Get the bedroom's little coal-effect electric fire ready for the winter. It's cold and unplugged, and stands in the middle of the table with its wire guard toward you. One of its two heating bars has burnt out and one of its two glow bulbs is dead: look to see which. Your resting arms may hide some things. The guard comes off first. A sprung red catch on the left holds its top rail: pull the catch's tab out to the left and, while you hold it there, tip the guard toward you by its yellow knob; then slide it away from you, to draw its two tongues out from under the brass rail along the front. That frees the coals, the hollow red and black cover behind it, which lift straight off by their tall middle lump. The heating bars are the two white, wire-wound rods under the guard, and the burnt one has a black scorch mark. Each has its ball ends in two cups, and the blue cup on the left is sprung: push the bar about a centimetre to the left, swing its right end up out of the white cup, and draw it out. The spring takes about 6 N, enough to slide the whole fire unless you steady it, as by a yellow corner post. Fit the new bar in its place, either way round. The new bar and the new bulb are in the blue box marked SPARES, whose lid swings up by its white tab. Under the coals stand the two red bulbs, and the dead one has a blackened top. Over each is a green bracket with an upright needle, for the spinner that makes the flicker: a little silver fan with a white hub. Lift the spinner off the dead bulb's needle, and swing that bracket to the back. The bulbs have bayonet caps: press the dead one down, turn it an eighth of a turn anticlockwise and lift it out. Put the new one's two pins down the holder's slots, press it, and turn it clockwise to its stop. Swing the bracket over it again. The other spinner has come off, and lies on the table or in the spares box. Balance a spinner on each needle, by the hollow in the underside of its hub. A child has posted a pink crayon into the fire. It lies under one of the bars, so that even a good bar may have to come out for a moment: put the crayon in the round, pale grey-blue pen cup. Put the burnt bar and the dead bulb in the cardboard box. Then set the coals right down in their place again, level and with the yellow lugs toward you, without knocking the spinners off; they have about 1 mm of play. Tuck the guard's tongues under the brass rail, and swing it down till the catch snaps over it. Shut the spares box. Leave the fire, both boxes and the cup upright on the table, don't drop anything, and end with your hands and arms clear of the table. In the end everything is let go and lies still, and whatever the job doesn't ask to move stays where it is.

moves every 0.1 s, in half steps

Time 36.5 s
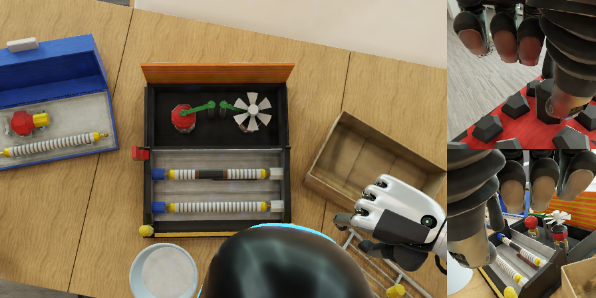C581 R549669254465592479573512433024e582648204 L403688266498599513416491553029e427636209

L499506488
L498506490
L498506490
L498506490
L498506490
L498506490
L498506490
L498506490
L500506491
L498506490
R463520522494510504500 L503478490
R425538546487520509500 L507450490496502498500
R400558556484528510500 L529444494498518495500
R399568553485532508500 L551456500503530490500
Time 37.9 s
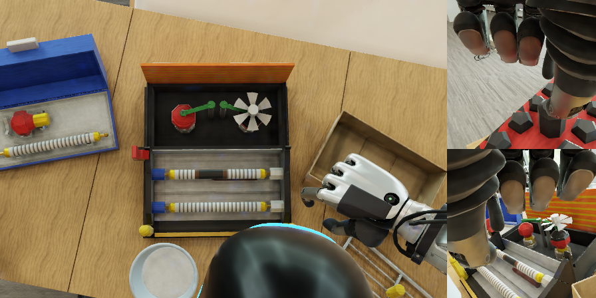C581 R537673262458589480564514424024e581651207 L405681264498599512419491558029e426631207

R404570547496534505500 L573472506505546485500
R408568542506536501500 L582478513506554483500
R415564537520538496500 L589480514507560481500
R422556538531538491500 L590480517509560482500
R426550538537540487500 L589480514509562482500
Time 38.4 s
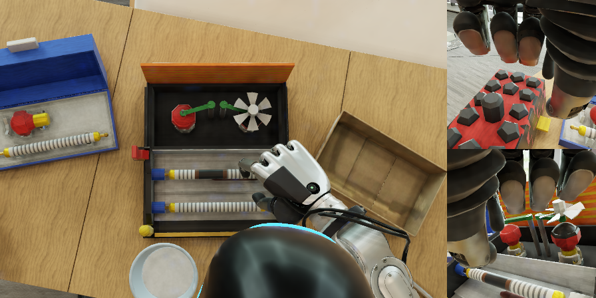C581 R518686272453588501540523411024e571667209 L421676267515598515446495584029e426622200

R427548536541538484500 L587482513508562484500
R443544526536530486500 L583486507507560486500
R458542517528520487500 L579492503505560489500
R475540506515510492500 L573498496503560490500
R480534499509502495500 L571502490502560492500
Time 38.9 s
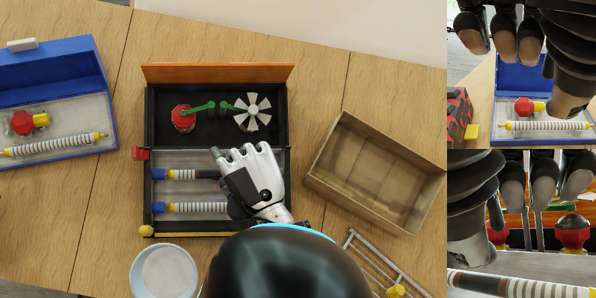C581 R510696277462589526524537410024e558677208 L439672269529595511489492599029e426617201

R487518494 L568510484501558494500
R487504494 L566512479500558496500
R484494492504496502500 L565516476499558497500
R485494495 L562520472498558499500
R485492495 L559524471498558499500
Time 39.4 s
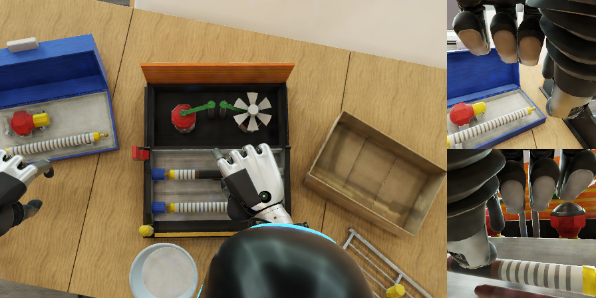C581 R510699277463589527524537410024e557677207 L452674268532595501530489595029e424616206

R485492495504496502500 L556526467499556502500
R485490495504496502500 L555528464498556504500
R485490495504496502500 L555528464498556504500
R485492495504496502500 L555530464496558505500
R485490495504496502500 L553530464496558505500
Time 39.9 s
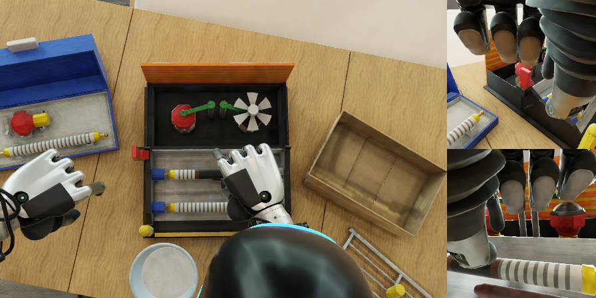C581 R510699277463589527524537410024e557677207 L466678263526596491572487569029e422620217

R483490494504496502500 L552530461496558505500
R483490494504496502500 L551530458495556506500
R485492495504496502500 L551532458493556505500
R485492495504494502500 L551530460493556505500
R485492495504496502500 L541534462493546505500
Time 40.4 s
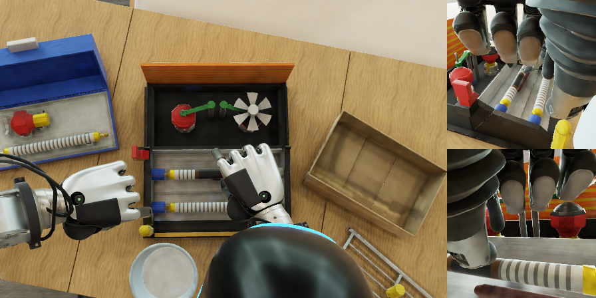C581 R510699277463589527524537410024e557677207 L479683259516597485595489530029e424627228

R483490494 L531538464493536505500
R485490495 L516542472492520503500
R485490495 L505542480492508503500
R485490495 L499530484493502501500
R485490495504496502500 L502514487494500499500
